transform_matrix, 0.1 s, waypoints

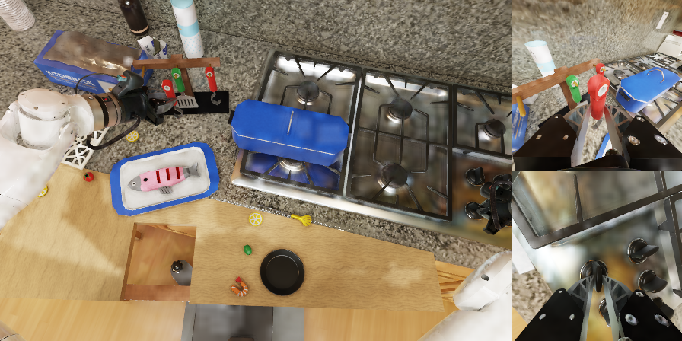R 440 -649 41, 27 -6 -96, 79 -56 25, 15. L 642 185 193, 61 -57 -55, -66 -75 6, 20. Camera 174 -56 849, 40 2 -92, 5 -100 0
right matrix: 0.558 0.786 0.267 0.440 0.824 -0.564 -0.060 -0.649 0.103 0.253 -0.962 0.041; gripper: 0.015
left matrix: 0.451 -0.656 0.605 0.642 -0.326 -0.752 -0.573 0.185 0.831 0.061 -0.553 0.193; gripper: 0.020

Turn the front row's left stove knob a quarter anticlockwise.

right matrix: 0.476 0.836 0.273 0.441 0.874 -0.484 -0.041 -0.651 0.098 0.259 -0.961 0.042; gripper: 0.000
left matrix: 0.430 -0.684 0.590 0.644 -0.340 -0.728 -0.596 0.217 0.836 0.056 -0.545 0.176; gripper: 0.009
